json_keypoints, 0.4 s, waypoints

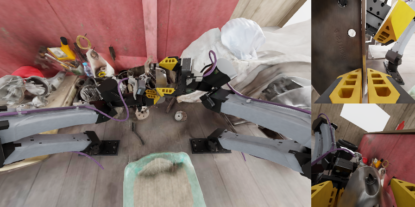R 184 -29 389, 6 98 19, 88 -14 46, 85. L 169 -15 293, 11 -99 1, -99 -11 0, 4. Camera -81 -7 618, 54 0 -84, -2 -100 -1
{"right": {"points": [177.0, -147.1, 367.0, 137.5, -22.1, 365.5, 230.2, -36.7, 413.5]}, "left": {"points": [155.8, 104.1, 290.9, 156.6, -16.4, 292.6, 180.4, -13.9, 292.5]}}

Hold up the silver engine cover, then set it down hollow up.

{"right": {"points": [175.9, -153.7, 359.6, 131.3, -30.5, 357.4, 228.7, -39.8, 397.1]}, "left": {"points": [155.1, 103.7, 295.6, 158.6, -16.6, 298.7, 178.4, -14.3, 299.4]}}
